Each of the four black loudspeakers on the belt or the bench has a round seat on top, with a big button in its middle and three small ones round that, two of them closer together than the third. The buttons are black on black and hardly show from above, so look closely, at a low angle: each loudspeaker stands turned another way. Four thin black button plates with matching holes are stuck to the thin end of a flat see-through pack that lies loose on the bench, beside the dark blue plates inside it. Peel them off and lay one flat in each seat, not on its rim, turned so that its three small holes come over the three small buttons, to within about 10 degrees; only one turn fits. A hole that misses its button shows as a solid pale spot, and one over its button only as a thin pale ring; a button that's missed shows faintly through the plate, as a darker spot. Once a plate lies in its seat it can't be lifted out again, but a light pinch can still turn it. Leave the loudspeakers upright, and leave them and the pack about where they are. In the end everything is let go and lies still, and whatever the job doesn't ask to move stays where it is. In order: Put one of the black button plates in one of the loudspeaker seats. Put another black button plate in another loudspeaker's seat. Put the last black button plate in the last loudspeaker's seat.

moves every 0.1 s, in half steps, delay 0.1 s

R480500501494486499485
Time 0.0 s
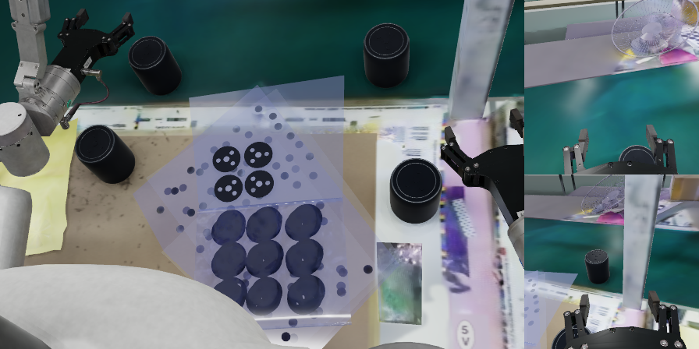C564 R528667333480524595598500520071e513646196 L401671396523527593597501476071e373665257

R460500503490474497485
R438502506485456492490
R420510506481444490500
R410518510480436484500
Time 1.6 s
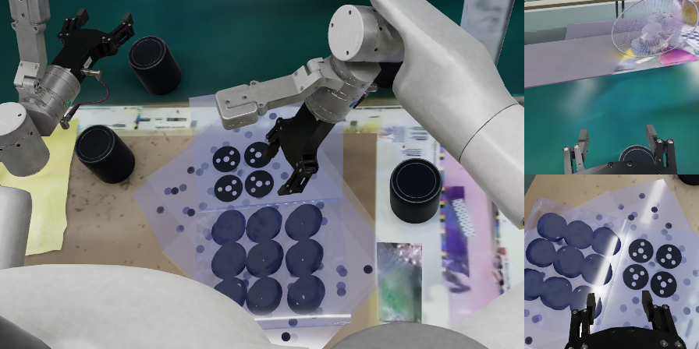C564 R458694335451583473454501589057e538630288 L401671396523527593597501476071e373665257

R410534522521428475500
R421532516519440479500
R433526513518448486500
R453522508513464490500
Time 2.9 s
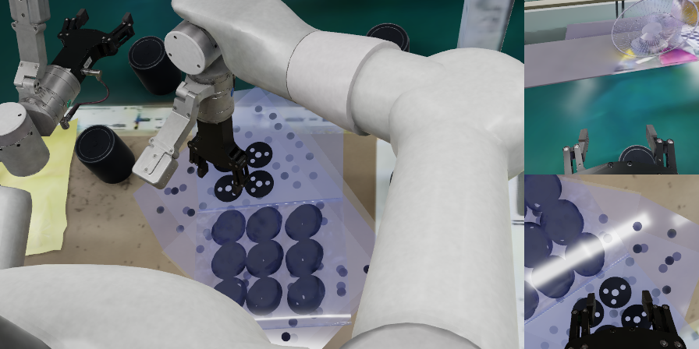C564 R439706338483594471413500550057e509618310 L401671396523527593597501476071e373665257

R501536496e489490506
R501526496e489480509
R507512505
R502510502
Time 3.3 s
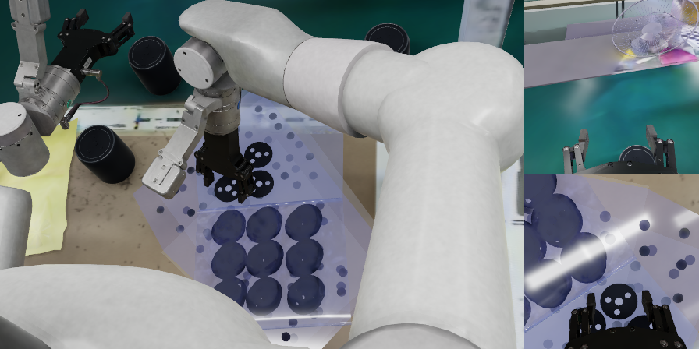C564 R439711338483594470413500550057e508618311 L401671396523527593597501476071e373665257

R498508500
R500506500500500500482e495490505
R500504500500500500482e497488504
R498504502502500500487
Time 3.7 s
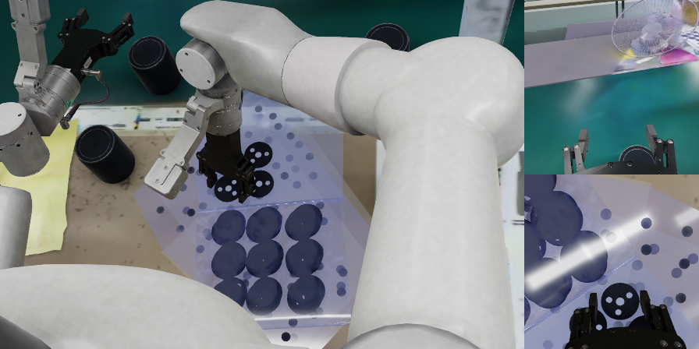C564 R439711338483594470413500550044e507617311 L401671396523527593597501476071e373665257

R500506498500500500495
R502502498500500500495
R502502498500500500495
R500494500500500500505
R501486504
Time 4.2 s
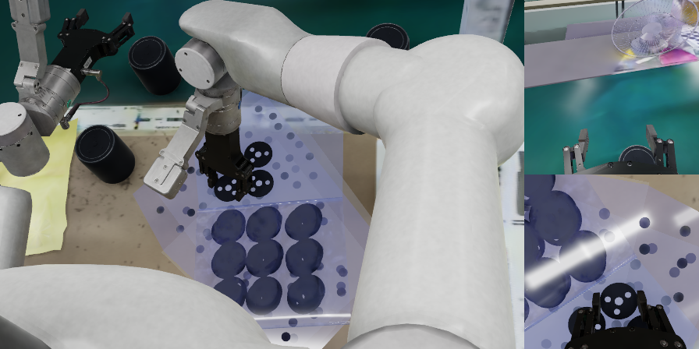C564 R439712338483594470413500550044e507615312 L401671396523527593597501476071e373665257

R501468506e503466510
R501452508e507454511
R504444514
R504440512
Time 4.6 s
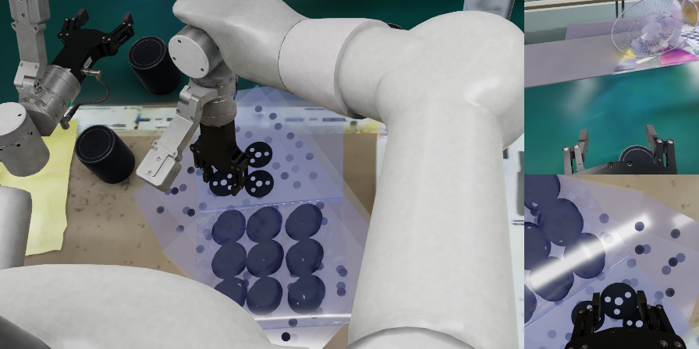C564 R439703338483594470413500550044e508610313 L401671396523527593597501476071e373665257

R501462508
R501486506e501482504
Re498490502
hold
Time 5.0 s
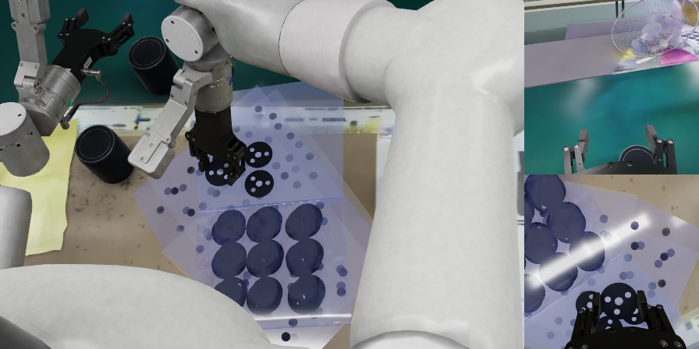C564 R439699340483594470414500550044e510606313 L401671396523527593597501476071e373665257

hold
hold
R511488494500514500500
R527476492500528500500
R555462491500546500500
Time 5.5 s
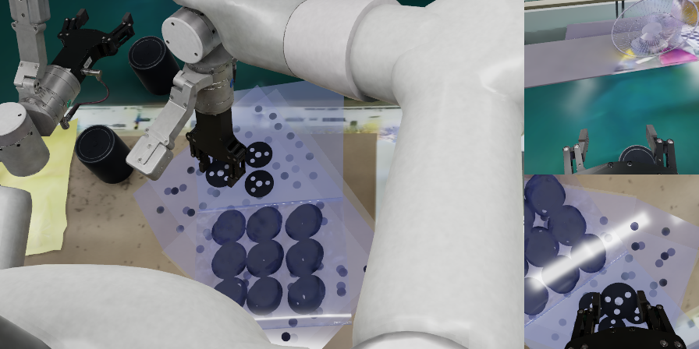C564 R441697338480594472419500558044e516604312 L401671396523527593597501476071e373665257

R573456486500560500500e616454463
R590458482500568500500e632456443
R604462478502572498500
R606466474500574500500
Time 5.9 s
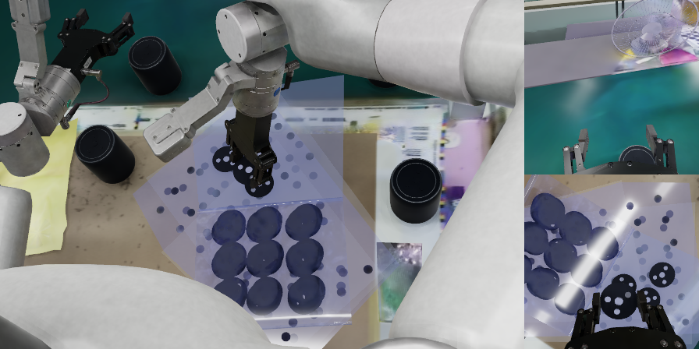C564 R457689334470594484455500589044e538598301 L401671396523527593597501476071e373665257

R606468474500574502500
R606474474500576500500
R607480470500576500500
R607486468500574500500e573518363
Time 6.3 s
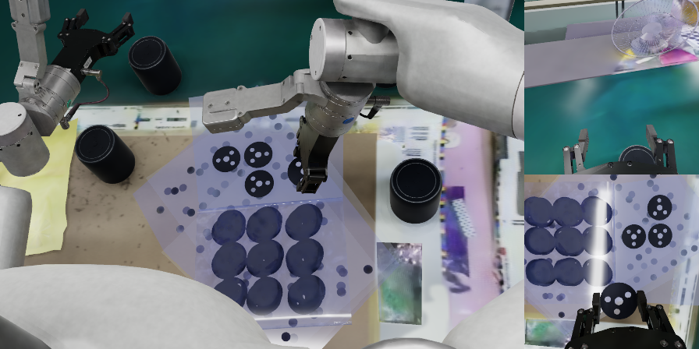C564 R477683329466594503508499600044e558597279 L401671396523527593597501476071e373665257

R609490468498574500500e557516362
R608498464498576500500
R610502463498576500500
R594506466498564500500
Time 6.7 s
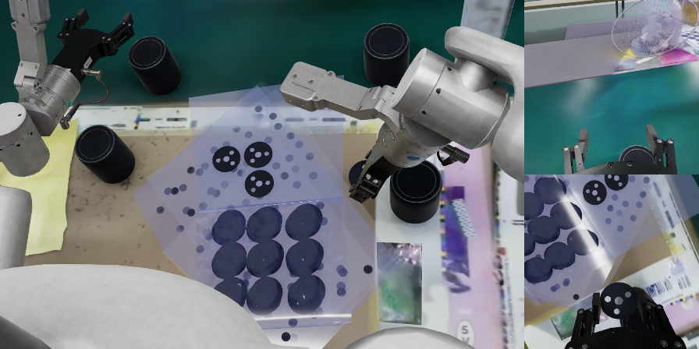C564 R498681324471593521559500581044e568598255 L401671396523527593597501476071e373665257

R581508471498552498500
R558508478498538498500
R543506486498526498500
R519504491498512500500
